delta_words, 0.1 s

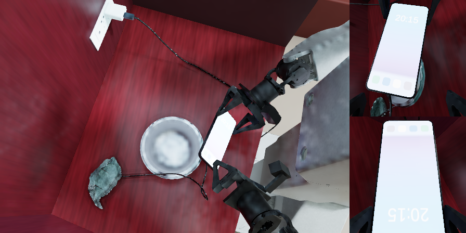R 144 699 218, -76 34 -56, -63 -61 48, 76. L 128 653 79, -30 61 73, 67 68 -30, 89. Camera 835, 0 95 32, 100 0 0

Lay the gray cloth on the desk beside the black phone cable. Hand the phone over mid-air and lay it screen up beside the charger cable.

R right 6 down 3 away 24 tipnear 4 cw 8 tipright 4 close 40 L right 2 up 1 near 3 tipaway 0 open 1
